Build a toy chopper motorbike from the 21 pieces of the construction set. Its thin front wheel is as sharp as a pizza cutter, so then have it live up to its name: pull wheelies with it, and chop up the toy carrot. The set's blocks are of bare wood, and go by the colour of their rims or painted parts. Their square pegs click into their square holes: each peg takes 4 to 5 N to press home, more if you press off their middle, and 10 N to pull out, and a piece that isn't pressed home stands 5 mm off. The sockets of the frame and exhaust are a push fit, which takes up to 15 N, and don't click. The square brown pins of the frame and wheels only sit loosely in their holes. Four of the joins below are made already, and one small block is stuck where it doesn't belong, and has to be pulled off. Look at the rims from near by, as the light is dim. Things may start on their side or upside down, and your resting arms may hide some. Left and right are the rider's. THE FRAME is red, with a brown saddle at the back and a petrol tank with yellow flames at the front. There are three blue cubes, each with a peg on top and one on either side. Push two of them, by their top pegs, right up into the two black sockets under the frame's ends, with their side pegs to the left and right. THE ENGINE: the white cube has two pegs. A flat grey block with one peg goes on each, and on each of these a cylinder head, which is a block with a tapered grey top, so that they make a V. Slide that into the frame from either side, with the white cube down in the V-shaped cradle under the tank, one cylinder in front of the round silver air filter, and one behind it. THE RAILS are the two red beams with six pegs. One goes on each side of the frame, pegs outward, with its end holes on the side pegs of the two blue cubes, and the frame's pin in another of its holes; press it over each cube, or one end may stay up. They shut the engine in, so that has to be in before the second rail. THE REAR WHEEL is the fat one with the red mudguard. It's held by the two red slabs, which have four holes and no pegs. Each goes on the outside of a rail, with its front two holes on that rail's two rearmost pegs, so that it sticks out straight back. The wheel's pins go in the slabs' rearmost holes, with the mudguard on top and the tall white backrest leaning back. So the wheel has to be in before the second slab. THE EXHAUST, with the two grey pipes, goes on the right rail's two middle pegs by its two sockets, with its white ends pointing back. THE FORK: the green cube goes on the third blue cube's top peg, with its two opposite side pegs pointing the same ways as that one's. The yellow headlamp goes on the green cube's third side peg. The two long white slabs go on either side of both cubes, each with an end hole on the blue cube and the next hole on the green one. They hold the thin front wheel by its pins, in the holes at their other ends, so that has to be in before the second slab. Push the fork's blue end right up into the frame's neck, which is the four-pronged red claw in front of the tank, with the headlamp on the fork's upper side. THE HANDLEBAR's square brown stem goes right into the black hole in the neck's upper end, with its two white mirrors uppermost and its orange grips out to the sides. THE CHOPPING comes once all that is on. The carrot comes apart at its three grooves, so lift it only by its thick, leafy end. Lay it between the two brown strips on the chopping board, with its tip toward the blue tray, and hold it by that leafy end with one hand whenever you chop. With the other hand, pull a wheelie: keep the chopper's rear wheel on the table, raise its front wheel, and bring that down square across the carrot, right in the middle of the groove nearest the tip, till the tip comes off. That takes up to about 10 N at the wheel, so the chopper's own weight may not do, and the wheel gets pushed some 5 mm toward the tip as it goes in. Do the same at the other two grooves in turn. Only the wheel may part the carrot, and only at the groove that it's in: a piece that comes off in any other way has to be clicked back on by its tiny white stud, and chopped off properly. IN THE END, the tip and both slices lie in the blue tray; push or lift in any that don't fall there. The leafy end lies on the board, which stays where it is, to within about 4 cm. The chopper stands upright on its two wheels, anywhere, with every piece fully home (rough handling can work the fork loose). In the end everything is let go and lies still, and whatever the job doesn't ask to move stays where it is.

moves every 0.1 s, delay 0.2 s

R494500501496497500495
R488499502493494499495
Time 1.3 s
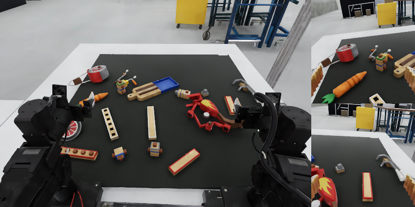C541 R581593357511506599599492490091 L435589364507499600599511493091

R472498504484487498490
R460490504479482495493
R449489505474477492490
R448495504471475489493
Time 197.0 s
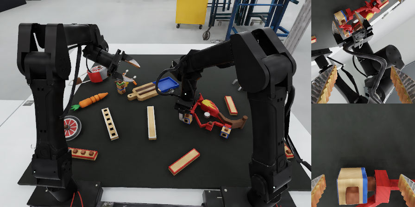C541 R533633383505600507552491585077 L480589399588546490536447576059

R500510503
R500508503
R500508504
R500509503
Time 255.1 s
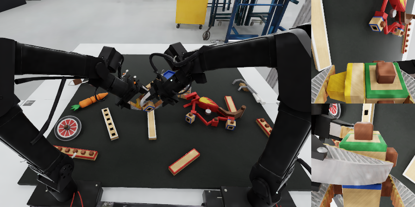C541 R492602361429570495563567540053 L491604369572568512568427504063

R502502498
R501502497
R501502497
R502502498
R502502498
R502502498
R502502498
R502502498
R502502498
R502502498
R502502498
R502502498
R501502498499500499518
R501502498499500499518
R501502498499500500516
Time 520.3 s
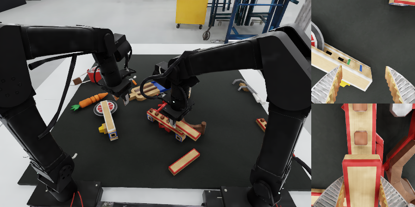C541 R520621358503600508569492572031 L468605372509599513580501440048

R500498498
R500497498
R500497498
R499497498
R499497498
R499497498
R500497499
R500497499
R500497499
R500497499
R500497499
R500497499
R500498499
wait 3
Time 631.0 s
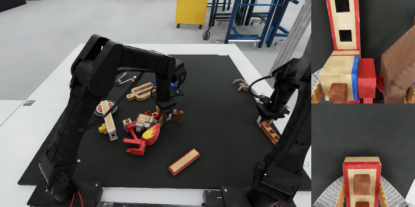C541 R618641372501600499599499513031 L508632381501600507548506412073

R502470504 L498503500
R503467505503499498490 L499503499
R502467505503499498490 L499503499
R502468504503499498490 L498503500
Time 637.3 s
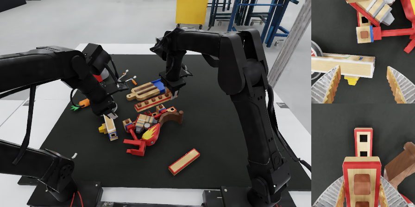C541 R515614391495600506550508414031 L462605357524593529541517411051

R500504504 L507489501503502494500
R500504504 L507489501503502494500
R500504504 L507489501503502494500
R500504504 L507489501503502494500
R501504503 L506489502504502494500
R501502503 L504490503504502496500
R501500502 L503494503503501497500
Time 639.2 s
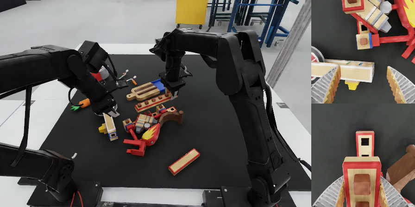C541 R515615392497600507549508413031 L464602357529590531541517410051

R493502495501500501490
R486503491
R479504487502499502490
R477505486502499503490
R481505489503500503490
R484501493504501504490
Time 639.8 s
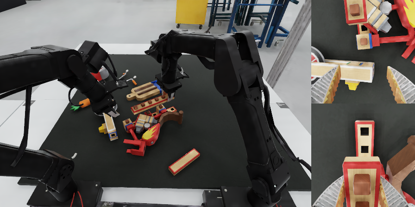C541 R510617388497600506551507414031 L464602357529590531541518410051

R487499496504502504490
R488496497504502504490
R489494498504501504490
R491495498504501504490
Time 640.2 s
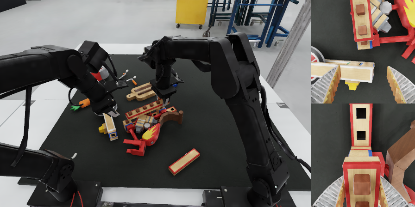C541 R505619385496600507551508414031 L464602357529590531541518410051

R493495499504501504490
R496498499504501504490
R497498501504500504490
R497496502504500504490
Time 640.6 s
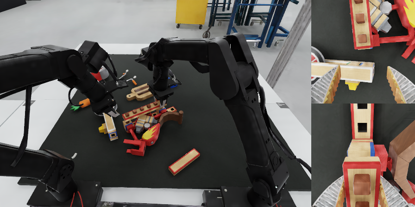C541 R503621384496600507550508414031 L464602357529590531541518410051

R497491503504500504490
R497490503504500504490
R497490503504500504490
R497490503504500504490
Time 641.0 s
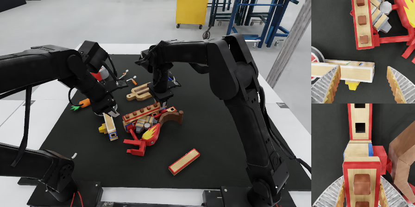C541 R503622384496600507550508414031 L464602357529590531541518410051

R497490503504500504490
R497490502504500504490
R498490502504500503490
R498491502503500503490
R498492501502500502490
R499493500
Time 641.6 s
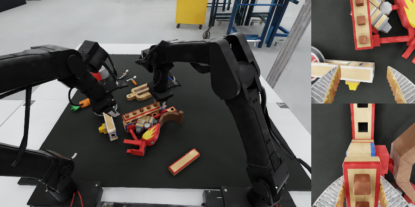C541 R503622384494599509550510414031 L464602358530590531541518410051

R499493500
R499493500
R499493500
R499493500
R499493500
R499493500
R499494500
R500497500
hold
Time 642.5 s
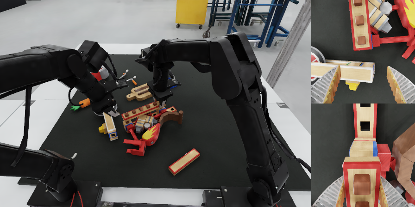C541 R503620384493599510550512414031 L464602358530590531541518410051

R501502499
R501502499
hold
hold
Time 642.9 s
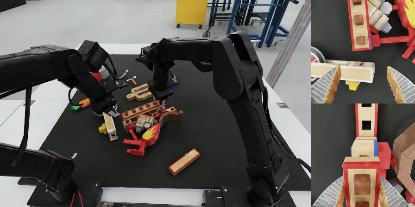C541 R503620384493599510550512414031 L464602358530590531541518410051

hold
R499502500499500498490
R499503500498500496490
R499504501497500494490
R499506501496500491490
R502513499495500491490
R506520496494500490490
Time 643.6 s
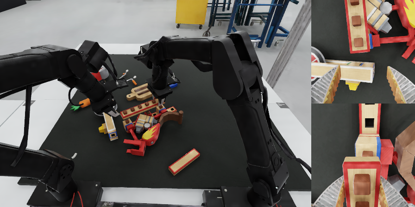C541 R501617385492599512550514415031 L464602358530590531541518410051

R509520494494500491490
R508517497495501493490
R506516498495501494490
R505516498495500494490
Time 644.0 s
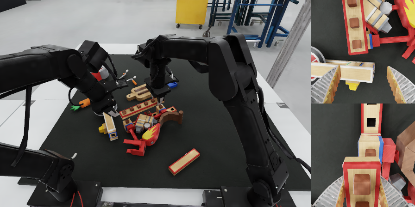C541 R501617385496599511551512415031 L464602358530590531541518410051

R505516498495500494490
R505516498496500495490
R505516498496500495490
R505516498496500495490
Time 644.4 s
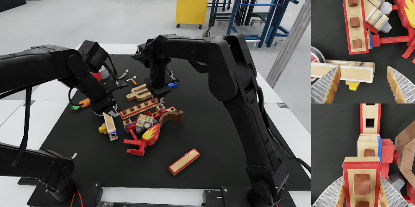C541 R501617385496599511550512414031 L464602358530590531541518410051

R505516498496500495490
R505516498496500495490
R505516498496500495490
R505515498496500495490
R504511499497500496490
R502504500
R500498501
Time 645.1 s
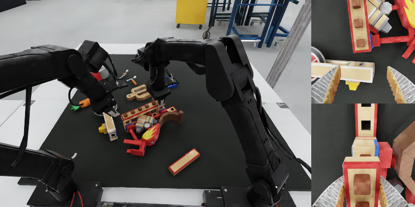C541 R502621384499600508551507414031 L464602358530590531541518410051

R500497501
R500497501
R500498501
R500498501
R500498501
R500498501
R500497501
R500498501
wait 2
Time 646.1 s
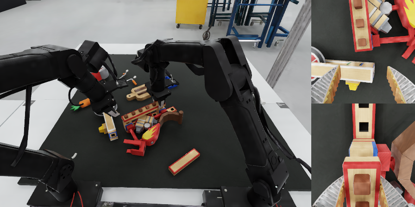C541 R502621384500600508551507414031 L464602358530590531541518410051

hold
R500502500
R501505500499500499490
R501508500
R501510499498500498490
R501510499
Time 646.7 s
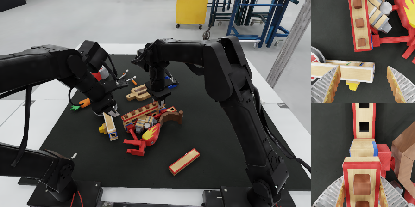C541 R502621384501600507551506414031 L464602358530590531541518410051

R501510499
R501509499498500499490
R501510499
R502512498497500498490
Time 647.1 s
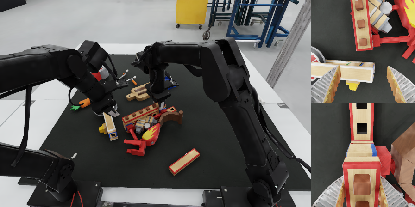C541 R502623384502600506551505414031 L464602358530590531541518410051

R503514496496500498490
R503515496496500497490
R504517494495500497490
R505520493495500496490
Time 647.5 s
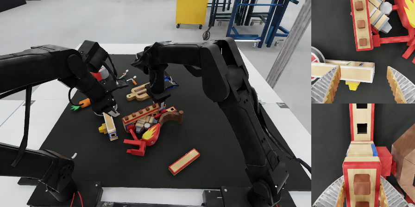C541 R502624384502600506551504414031 L464602358530590531541518410051

R506521492494500496490
R507524491494500496490
R508526490493500495490
R508527489493500495490
R509530488492500494490
R510532487491500494490
R511533486491500494490
R500500500500500500490
hold
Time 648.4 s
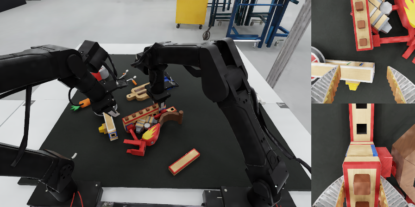C541 R502624384502600506551504414031 L464602358530590531541518410051

hold
R501503499
R501504499
R501503499
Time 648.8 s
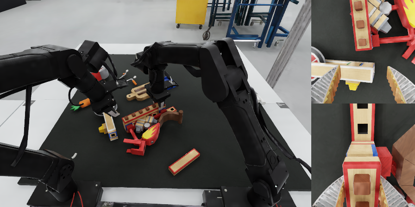C541 R502624385502600506551504414031 L464602358530590531541518410051

R500505499
R500507500
R500509500
R500512500
R500515500
R500517500
R500520500
R500522500
R500524499
R501525498
R501525498
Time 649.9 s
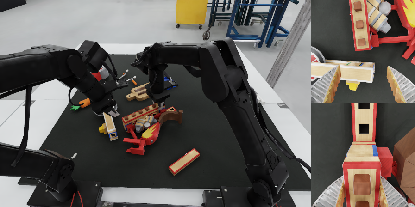C541 R502624385502600507551505414031 L464602358530590531541518410051

R501526498
R501527498
R502528497497500499490
R502529497497500499490
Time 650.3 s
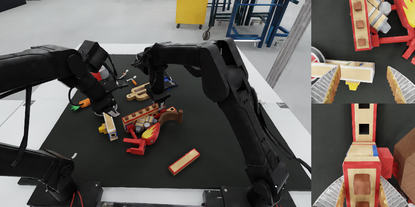C541 R502624385502600507551505414031 L464602358530590531541518410051

R502528497497500499490
R502529497497500498490
R501530497497500498490
R501531497497500498490
R500500500500500500490
hold
R499500501
hold
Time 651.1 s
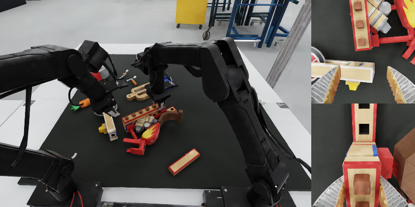C541 R502624385501600507551506414031 L464602358530590531541518410051

hold
hold
R500502500
R500502500
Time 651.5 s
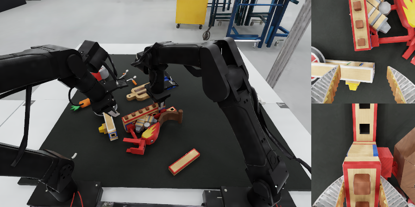C541 R502624385501600507551506414031 L464602358530590531541518410051

R500502500
R500502500
hold
R500502500
R500502500
R500502500
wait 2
R500501500498500499490
R500504500497500498490
R500507500495500497490
R500510500494500496490
R500513500495500497490
R500515500496500498490
R500518500497500499490
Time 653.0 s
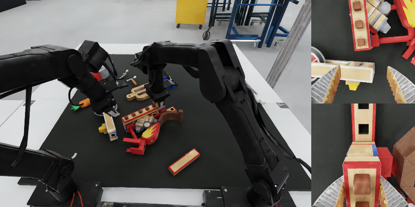C541 R502624385504600505551502414031 L464602358530590531541518410051

R500520500497500499490
R500523500497500499490
R500526499497500499490
R500528499497500498490
R500528499497500498490
R500528499497500498490
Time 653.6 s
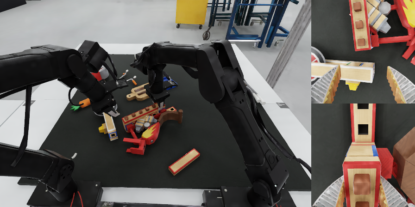C541 R502625385504600504551502414031 L464602358530590531541518410051

R500530499497500498490
R500532499497500498490
R500533499497500498490
R500533499497500498490
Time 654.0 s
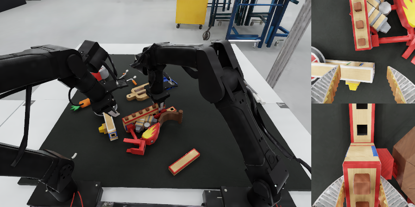C541 R502625385504600505551502414031 L464602358530590531541518410051

R500534499496500498490
R500534499496500498490
R500534499496500498490
R500535499496500498490
